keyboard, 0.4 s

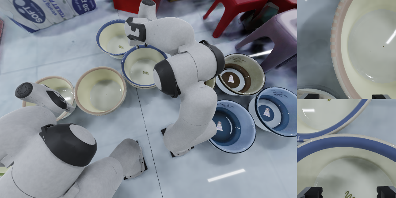R -48 706 599, -17 98 -8, 89 18 41, 53. L -529 719 189, -12 99 9, -80 -15 58, 53. Camera 926, 0 96 28, 100 0 0

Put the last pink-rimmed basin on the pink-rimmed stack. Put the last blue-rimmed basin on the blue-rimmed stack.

R> a5 f9 w53 k2 e14 j8 L> a12 f7 s37 i5 e3 j7
